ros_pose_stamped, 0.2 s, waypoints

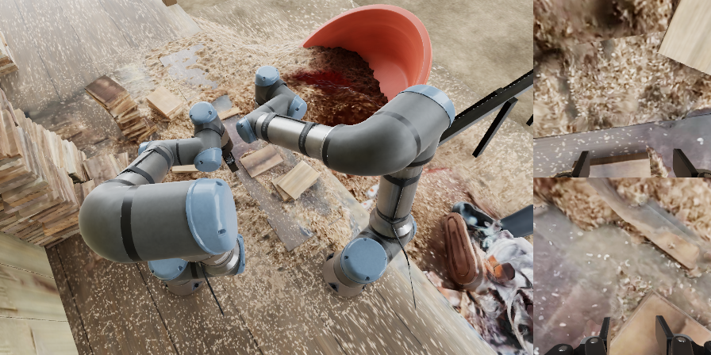R 504 13 61, -4 2 -100, -35 -94 0, 44. L 393 133 58, 8 -19 -98, 91 42 0, 78. Camera -181 16 984, 48 -2 -88, 1 -100 2
right_pose: {position: {x: 0.5036, y: 0.0127, z: 0.0605}, orientation: {x: -0.984, y: 0.176, z: 0.021, w: 0.005}}
right_gripper: {position: 0.0443}
left_pose: {position: {x: 0.3935, y: 0.1331, z: 0.0577}, orientation: {x: 0.537, y: 0.837, z: -0.057, w: 0.087}}
left_gripper: {position: 0.0777}

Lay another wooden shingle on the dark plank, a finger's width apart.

right_pose: {position: {x: 0.4975, y: 0.0287, z: 0.0645}, orientation: {x: -0.974, y: 0.226, z: 0.021, w: 0.006}}
right_gripper: {position: 0.0446}
left_pose: {position: {x: 0.3983, y: 0.1581, z: 0.0627}, orientation: {x: 0.579, y: 0.809, z: -0.058, w: 0.079}}
left_gripper: {position: 0.0776}
